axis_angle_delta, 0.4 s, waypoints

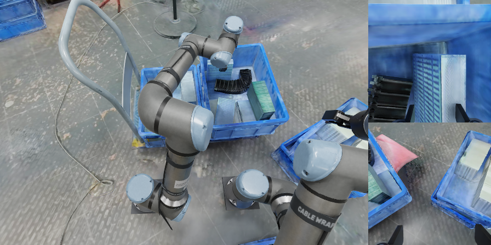R 93 -431 728, 43 -25 -87, -51 -86 0, 88. L 617 -172 463, 28 -2 -96, 96 -5 28, 54. Camera -168 46 1261, 48 -1 -88, -4 -100 -1

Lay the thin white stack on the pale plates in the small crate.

right position: 0.0 0.0 0.0; rotation: 0.26 -0.21 -0.94 0.2; gripper: 8.8
left position: 1.7 0.0 0.4; gripper: 5.4
